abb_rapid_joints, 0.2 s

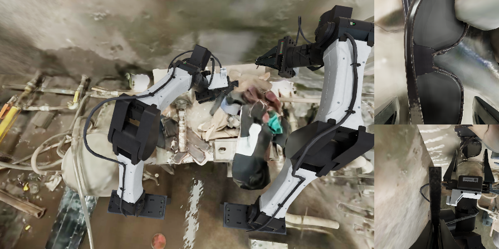R joints -11 124 132 -84 -51 79, 462 -167 262, 30 74 -61, -92 6 -39, 6. L joints -22 123 97 -38 17 53, 455 -27 79, 27 -43 -86, -95 -24 -18, 69. Camera 44 -1 745, 36 8 -93, 10 -99 -4
T_ROB_R: MoveAbsJ [-11.2,123.8,131.8,-83.8,-51.4,78.6], vmax, fine, tool0;
T_ROB_R: g_MoveTo 6.4;
T_ROB_L: MoveAbsJ [-21.9,123.0,96.6,-38.1,17.4,52.9], vmax, fine, tool0;
T_ROB_L: g_MoveTo 68.6;

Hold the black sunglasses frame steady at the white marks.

T_ROB_R: g_MoveTo 0.0;
T_ROB_L: MoveAbsJ [-22.0,123.8,95.8,-36.0,17.7,53.5], vmax, fine, tool0;
T_ROB_L: g_MoveTo 69.7;
